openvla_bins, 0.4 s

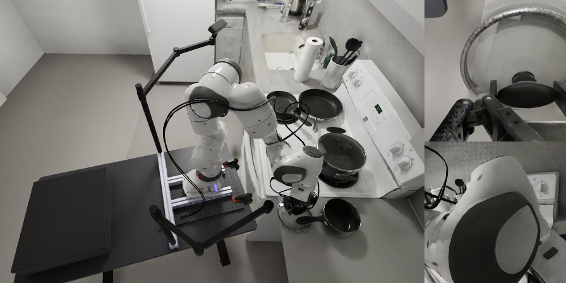R 375 309 977, 6 81 58, 98 -16 12, 66. Camera 1004, 0 -60 -80

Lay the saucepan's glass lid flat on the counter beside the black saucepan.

128 128 129 128 128 128 76
